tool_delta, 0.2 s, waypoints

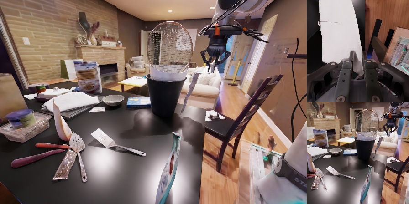R 296 80 608, 0 100 0, 90 0 -43, 18. Camera 431, 2 41 91, 100 -4 0

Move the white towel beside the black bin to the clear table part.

R458496504500500501482
